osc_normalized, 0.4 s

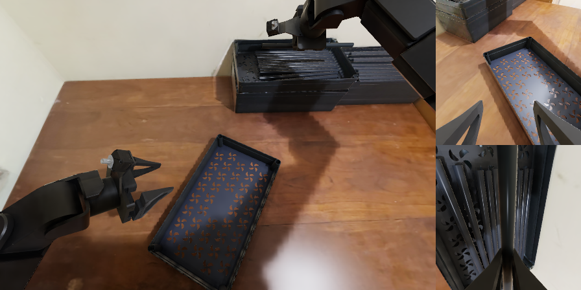R 728 -198 204, 51 -3 -86, 86 1 51, 10. L 363 145 148, 46 -73 -50, -85 -53 0, 60. Base. Camera 221 28 537, 49 0 -87, -1 -100 0

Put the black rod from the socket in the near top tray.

[0.078, -0.049, -0.213, -0.033, -0.006, 0.012, 1.00, 0.000, 0.000, 0.000, 0.000, 0.000, 0.000, -0.20, 0.000, 0.000, 0.000]
